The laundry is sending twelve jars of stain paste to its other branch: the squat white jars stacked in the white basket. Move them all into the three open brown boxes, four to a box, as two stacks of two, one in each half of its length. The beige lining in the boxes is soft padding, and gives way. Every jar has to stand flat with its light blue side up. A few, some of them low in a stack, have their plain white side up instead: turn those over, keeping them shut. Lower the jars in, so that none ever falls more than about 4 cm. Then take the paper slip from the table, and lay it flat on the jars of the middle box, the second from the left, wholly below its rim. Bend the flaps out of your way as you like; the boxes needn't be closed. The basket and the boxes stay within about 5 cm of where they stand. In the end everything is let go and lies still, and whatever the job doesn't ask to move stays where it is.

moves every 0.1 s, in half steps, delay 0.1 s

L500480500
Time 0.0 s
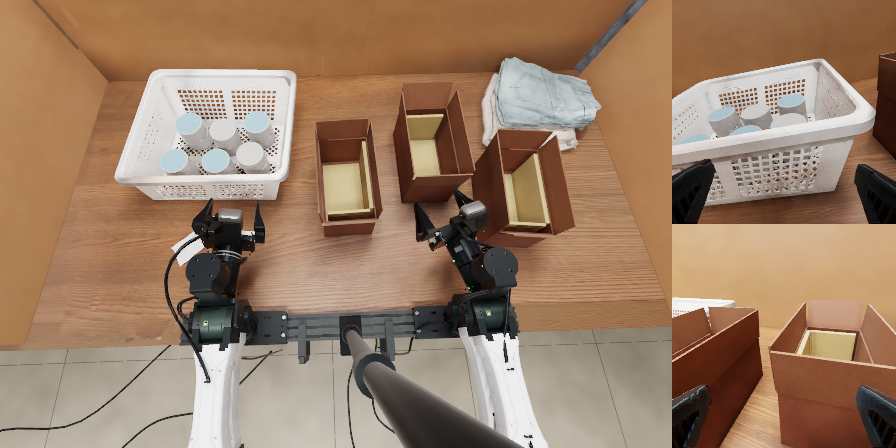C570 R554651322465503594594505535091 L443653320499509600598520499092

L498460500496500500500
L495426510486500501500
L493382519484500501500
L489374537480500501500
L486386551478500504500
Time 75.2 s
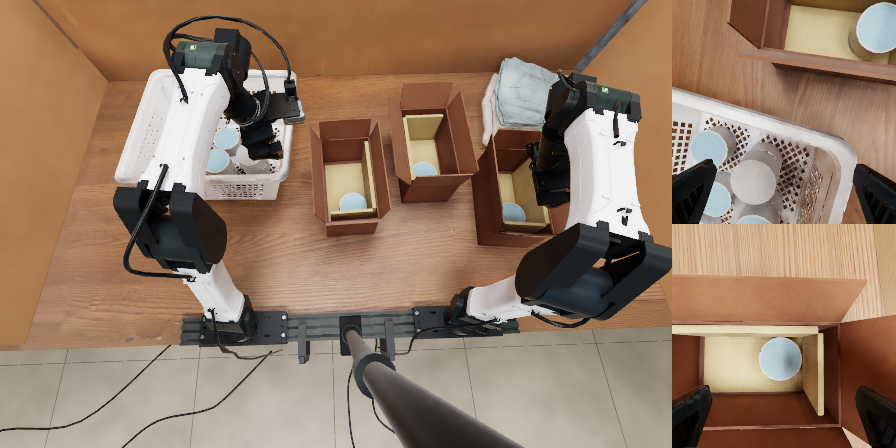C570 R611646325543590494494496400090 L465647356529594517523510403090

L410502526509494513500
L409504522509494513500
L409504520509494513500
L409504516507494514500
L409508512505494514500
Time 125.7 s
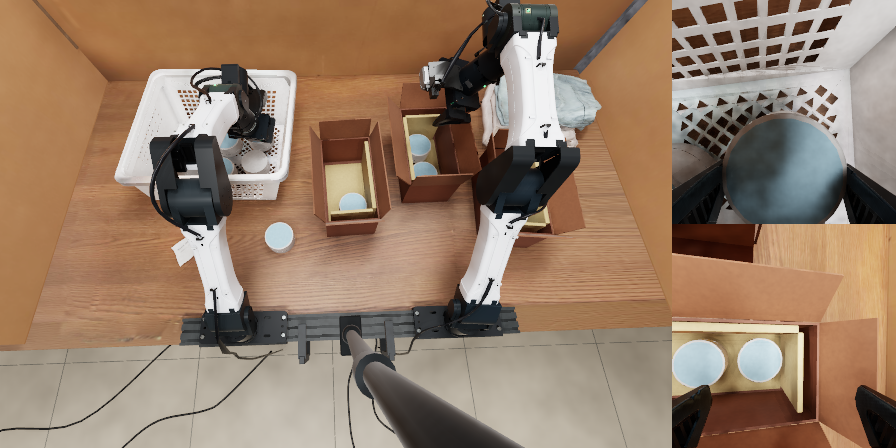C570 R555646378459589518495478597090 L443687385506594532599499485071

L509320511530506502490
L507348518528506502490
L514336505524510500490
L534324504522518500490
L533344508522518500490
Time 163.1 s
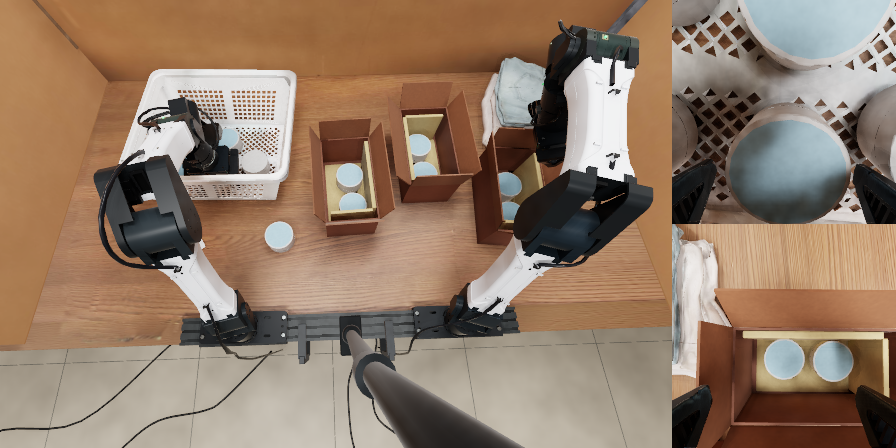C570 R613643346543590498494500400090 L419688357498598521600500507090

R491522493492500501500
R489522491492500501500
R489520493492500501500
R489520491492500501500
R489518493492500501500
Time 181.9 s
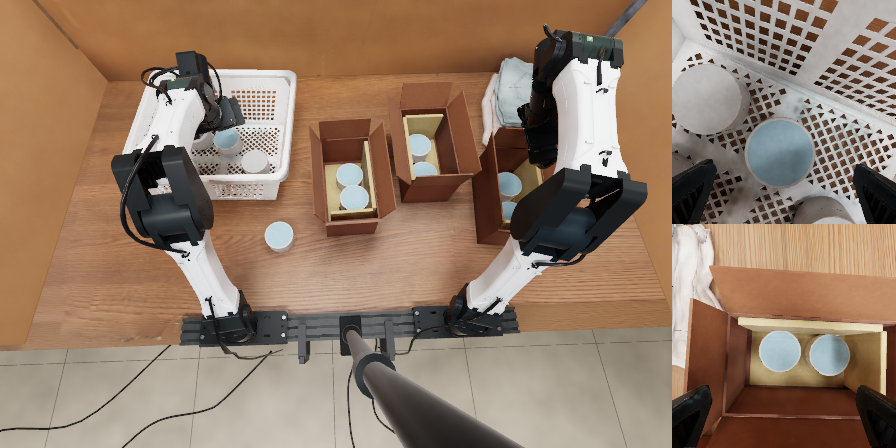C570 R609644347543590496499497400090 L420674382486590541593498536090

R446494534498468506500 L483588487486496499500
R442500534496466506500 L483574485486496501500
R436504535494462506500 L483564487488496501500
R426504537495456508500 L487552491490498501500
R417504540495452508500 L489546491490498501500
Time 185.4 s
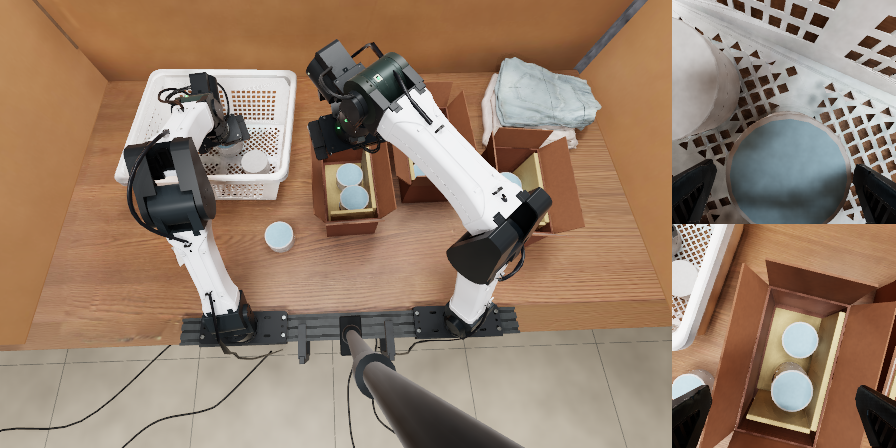C570 R503635345487593536595501533090 L420688381485593535593501537090

R439472464507462508500
R435476458507460508500
R433476455507458510500
R441478456505462508500
R438486448502460506500
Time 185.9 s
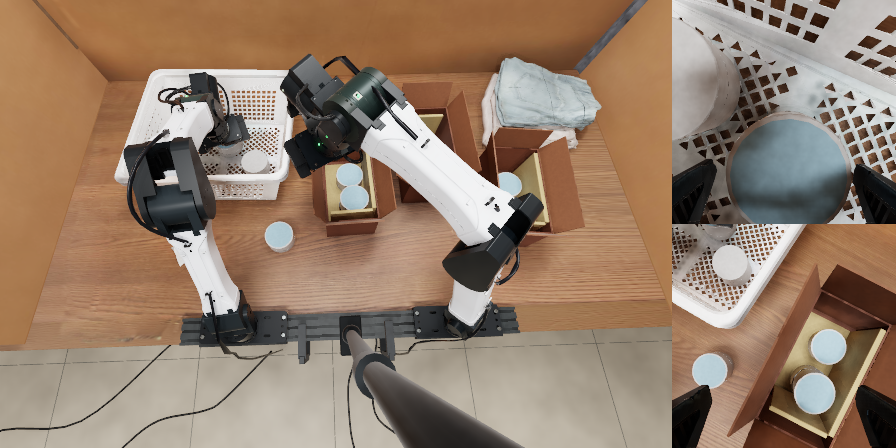C570 R491633337477591534584501554091 L420688380485593535593501537090

R436492446502458506500
R438494452502460506500
R443518456500464504500
R445542462498468500500
R451562463496470494500
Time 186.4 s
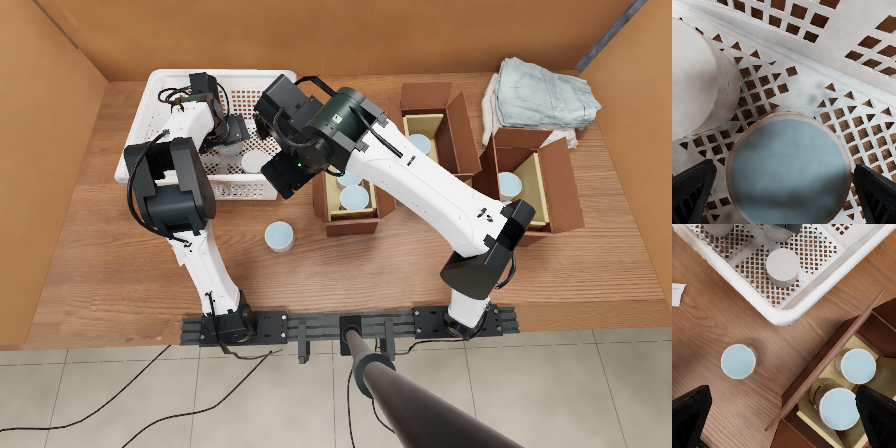C570 R479633329467589531570500572090 L420688380485593535593501537090

R455572461493470492500
R455580461493472492500
R457590459491472491500
R461596457489472489500
R463602455489472489500
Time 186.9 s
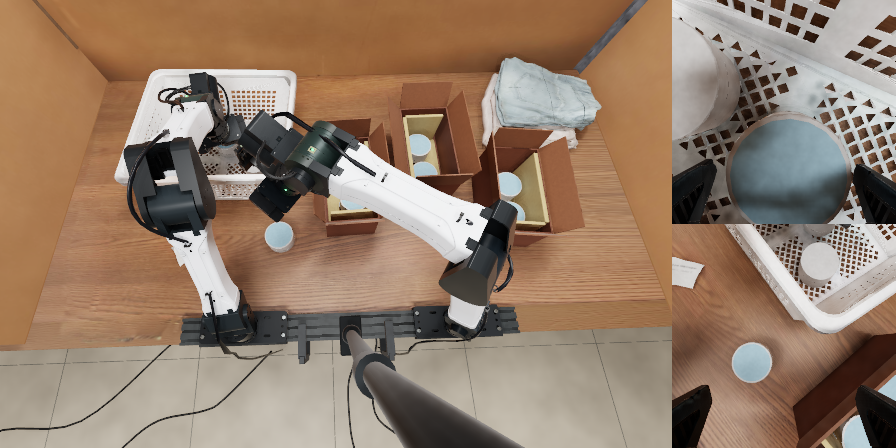C570 R470643322464589527557498582091 L420688380485593535593501537090

R465606454489472489500
R476584466489478489500
R484578471491482489500
R484572477491486493500
R488576475491486493500
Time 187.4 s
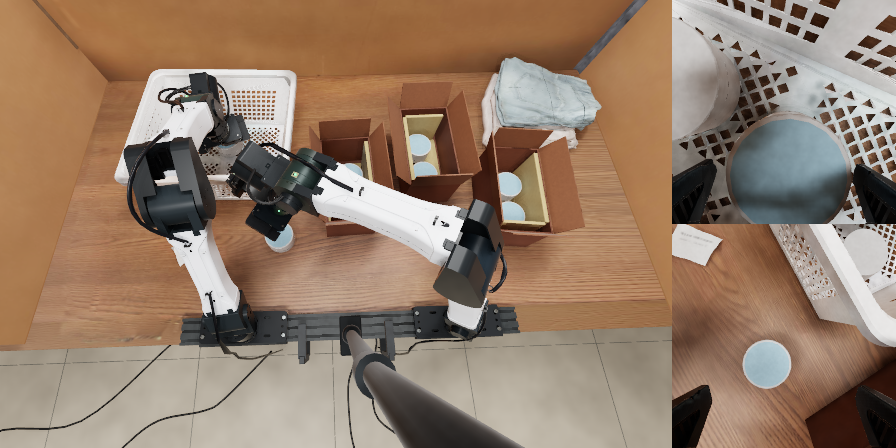C570 R465654316464591522547497588091 L420688380485593535593501537090

R490572475491488491500
R492568476491488491500
R491560481491490493500
R493556482491490493500
R495556484491492493500
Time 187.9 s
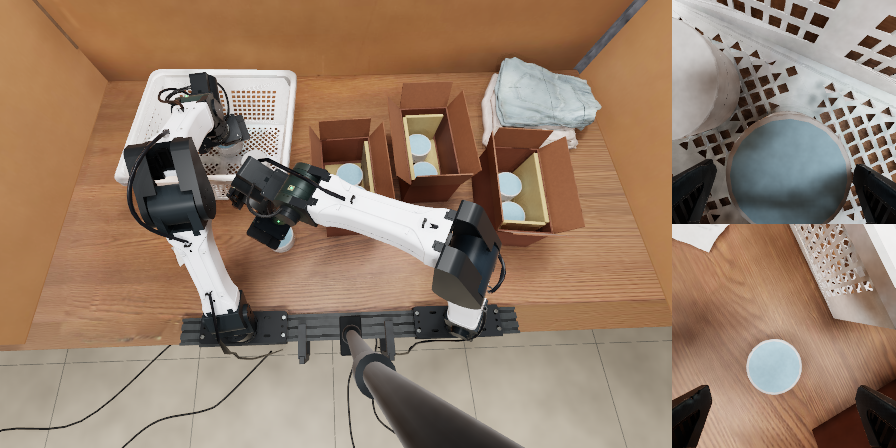C570 R464661314464591520543497590091 L420688380485593535593501537090

R495556486491492493500
R497558486489494493500
R497556486489494493500
R497550486489494493500
R497544488491496493500
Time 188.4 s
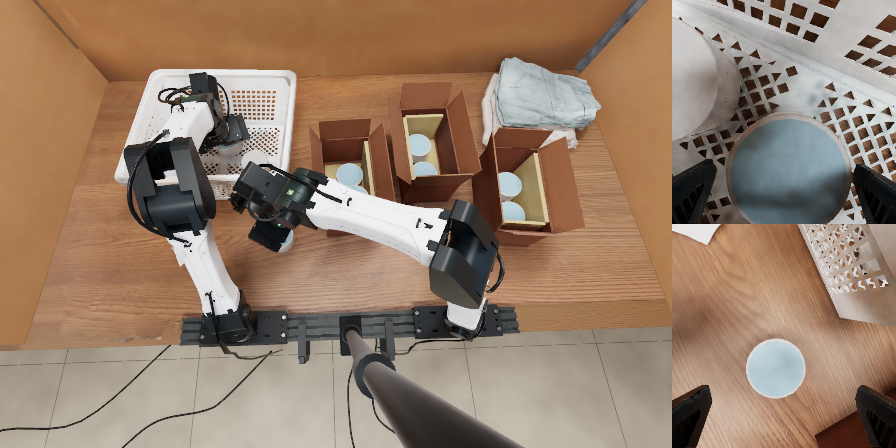C570 R464664313464591520542497591091 L420688380485593535593501537090

R497540488492496495500
R497540488492496495500
R497538490492496495500
R497536490492494495500
R497536490492494495500
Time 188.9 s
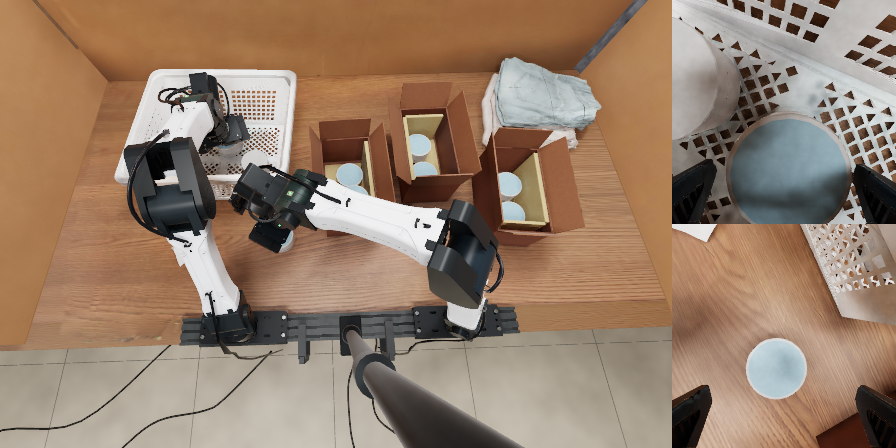C570 R464665313464591519541497591091 L420688380485593535593501537090

R497536490492496495500
R497536490492496495500
R497536490492496495500
R497536490492496495500
R497536490492496495500
R497536490492496495500
R497532490494496494500
R499520492496496496500
R498508496
hold
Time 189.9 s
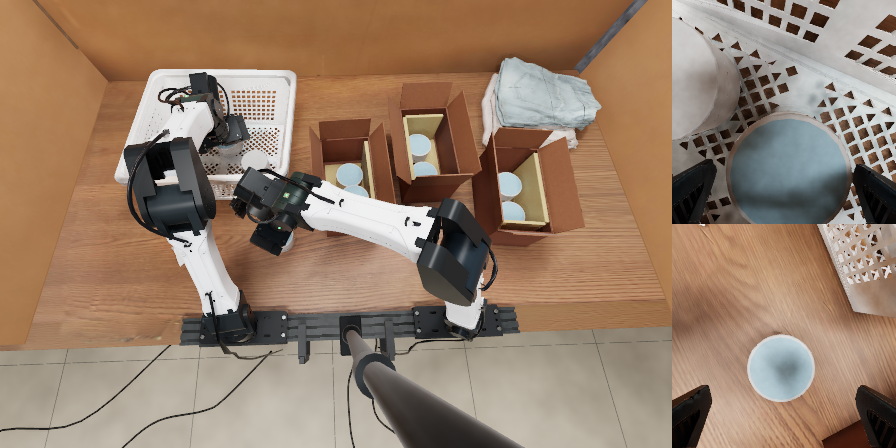C570 R464669312467593516540499592091 L420688380485593535593501537090

hold
hold
R498522498 L499484508506500500460
R496544500 L497466516510500501460
R502570498 L497440516512500501460
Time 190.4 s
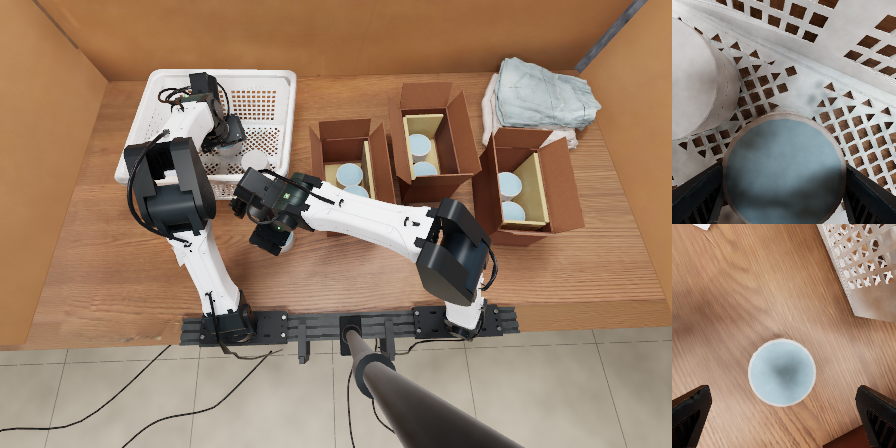C570 R463671313465592516540499592091 L420688380485593535593501537071

R506584496 L497414516516500503460
R508578495 L501390508518500503460
R508566493 L502368496518500503490
R504538496 L500372500520500503490
R502522496 L500360504524500504490
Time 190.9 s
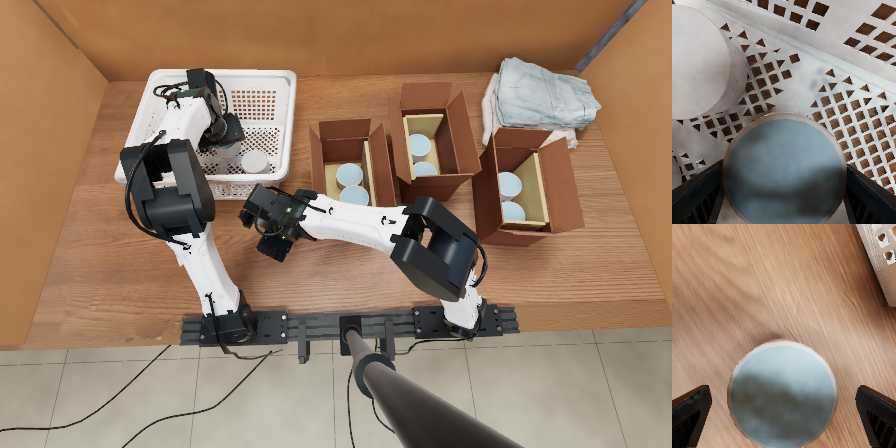C570 R463686312466593515539499592091 L420681377486594532593501537071

R500516498 L504364496522500502490
R500512498 L504388494518500503490
R504510498 L500396502520500503490
R504506498 L500408502520500503490
L500420502518500503490
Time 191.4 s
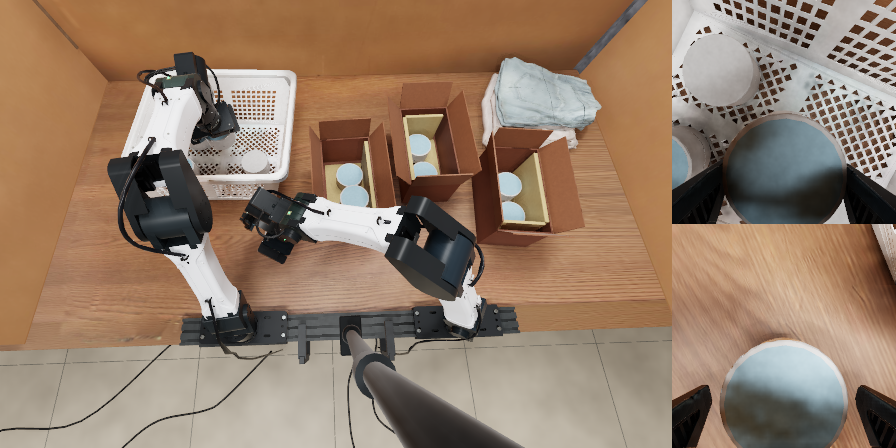C570 R463688312466593516539499592091 L421671375486593534593501537071

L500426504518500503490
L500450500512500501490
L502466498508500501490
L502476496506500500490
L502484494504500500490
L501490492502500500490
L503496490
L503502488498500500490
L503506488
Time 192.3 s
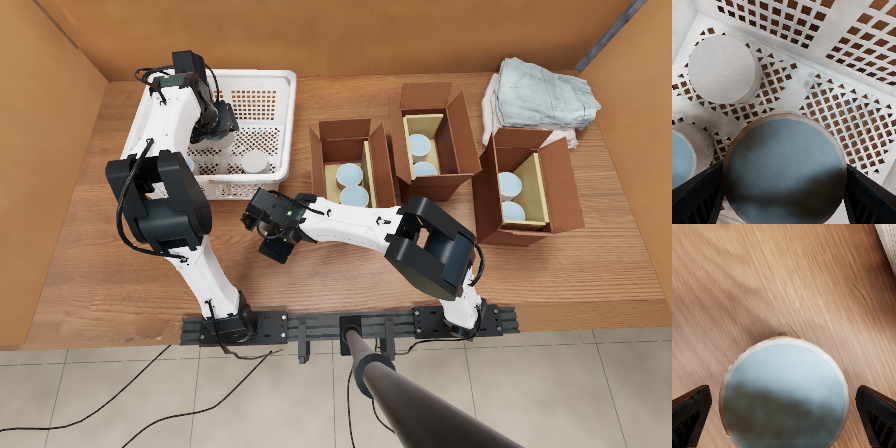C570 R463688312466593515539499592091 L421670375486593534593501537072

L503508488498500498490
L503514486496500498490
L503512488
L503510490
L503510490
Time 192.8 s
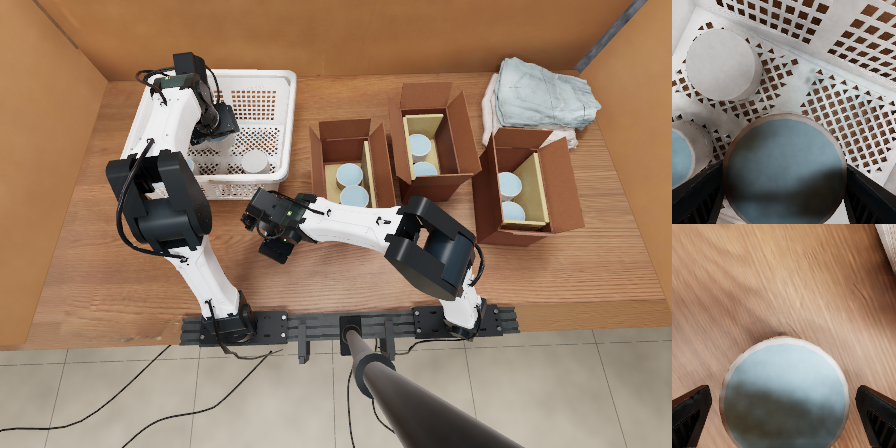C570 R463688312466593515539499592091 L421670374486593533593501537072

L503510490
L503510490
L503510490
L503510490
L501506492
hold
L502494500
L502492504
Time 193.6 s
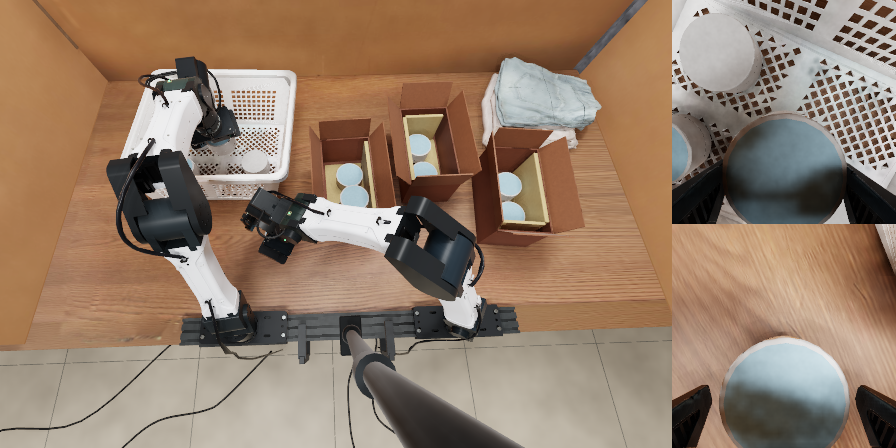C570 R463688312466593515539499592091 L421673372486594531593502537072

L502492504
L500492504
L500492502
L500492504
L502492504
L500492504
R492484505500500504460 L500492504
R484468507503502508460 L500492502
R481442509505500512460 L502492504
R477416512507500514460 L502492504
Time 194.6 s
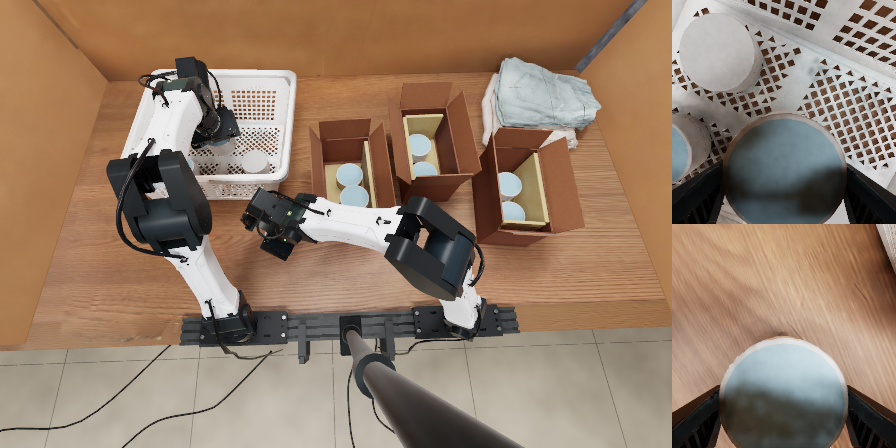C570 R463688312466593515539499592072 L421673372486594531593502537072

R477386512507500514460 L500492504
R475358512507500518490 L500492504
R473338514510500521490 L500492504
R473358514512500523490 L500492504
R475358514512500523490 L500492504
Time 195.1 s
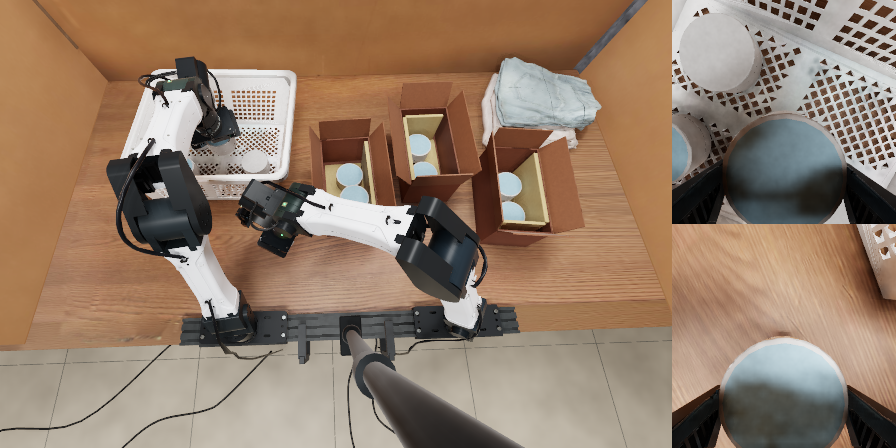C570 R464679311469594514539500592072 L421673372486594531593502537072

R485380509509500517490 L502492502
R487390509509502517490 L502492504
R483402509509502519490 L500492502
R485412509509500517490 L500492502
R490436507507500514490 L500492502
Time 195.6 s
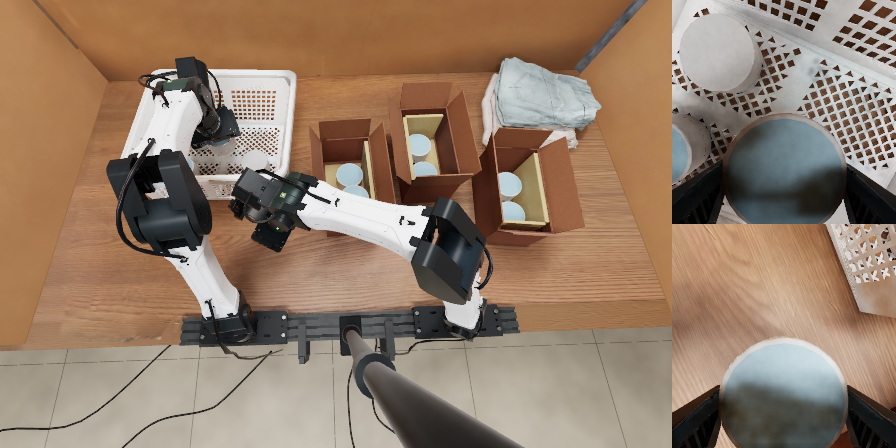C570 R463670312468594514539500592072 L421673372486594531593502537072

R494454504505500510490 L500492502
R496464504505500508490 L502492502
R498472504502502506490 L502492502
R500478502502502504490 L500492502
R502484502502500502490 L500492502
R502490500500500500490 L500492502
R504494500 L500492502
R506500500500500498490 L500492502
R506506500500500496490 L500492502
R504502500 L500494500
L500494500
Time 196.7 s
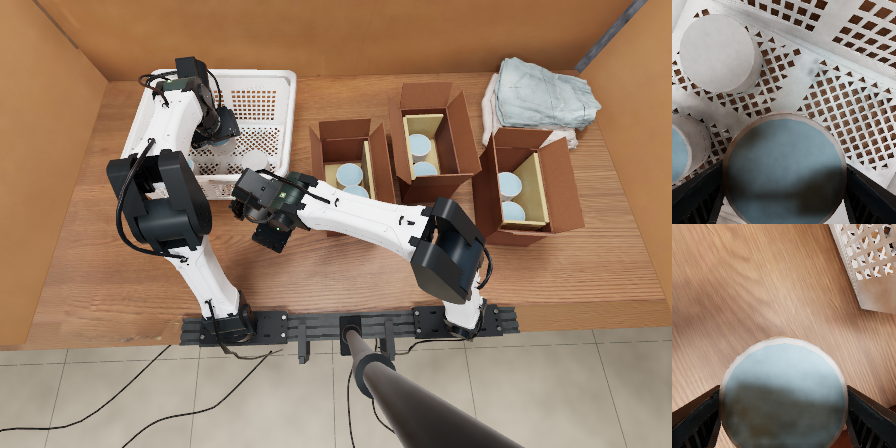C570 R464671312469594514539500592072 L421673372486594531593502537072

R504494502 L500494500
R502492502 L500494500
R502492502 L500494500
R502492502 L500494500
R502492502 L500494500
R502492502 L500494500
R502492502 L500494500
R502492502 L500494500
R500492502 L500494500
R500492502 L500494500
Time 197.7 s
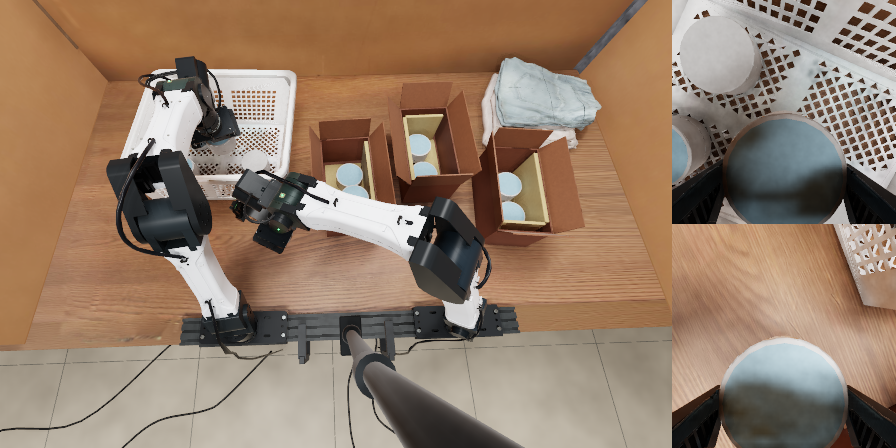C570 R464672311470595513539500592072 L421673373486594531593501537072

R498492502 L500494500
R498492502 L500494500
R500462502 L500494500
R502432500 L500494500
R494406504503500508490 L500494500
R483382509507502516490 L500494500
R489376509507502514490 L500494500
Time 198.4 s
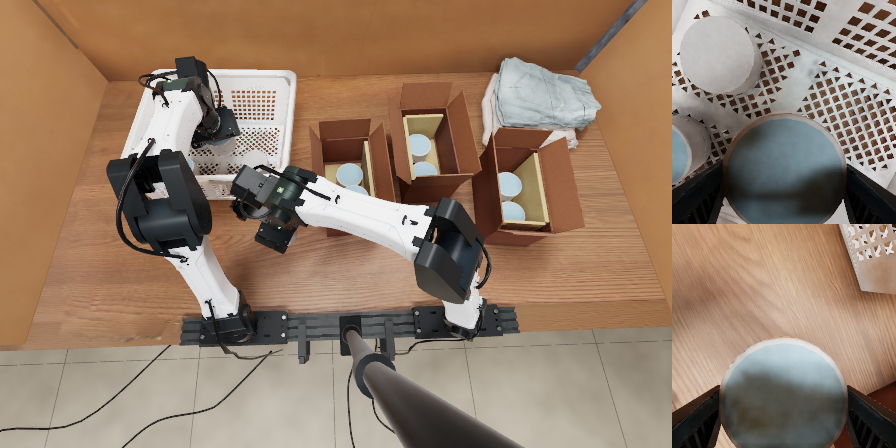C570 R467667310475596511539500592072 L421673373486594531593501537072

R492372507507502514490 L500494500
R489390509507500516490 L500496500
R497398514507504514490 L500496500
R511398517505508510490
R514392521505512510490
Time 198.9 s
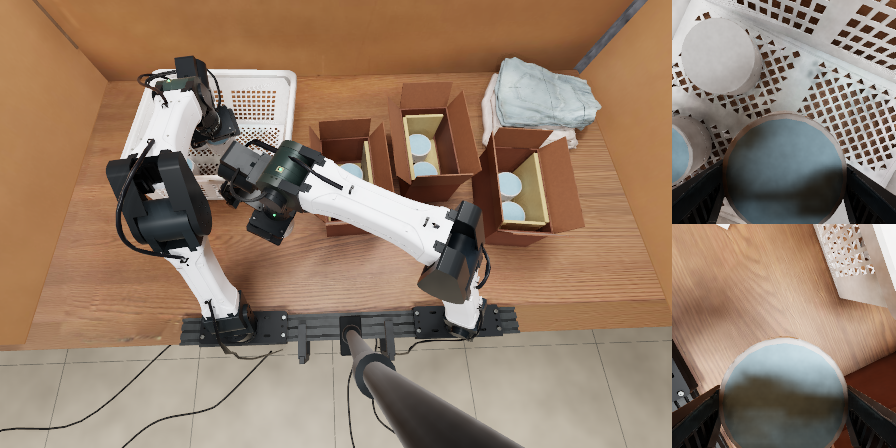C570 R468649309474596511539500592072 L421672373486594532593501537072

R504422524505510512490
R519458547505522508490
R538482561500534502490
R547486567500538502490
R553482570500542504490
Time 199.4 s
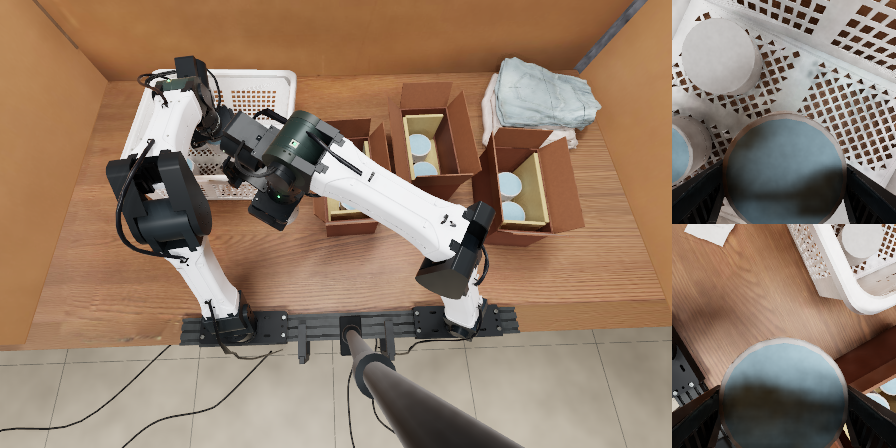C570 R472639314473595514547501588072 L421672373486594532593501537072

R559482568502544502490
R558482560502542502490
R568480557504544502490
R576478557504546502490
R572468549506542504490
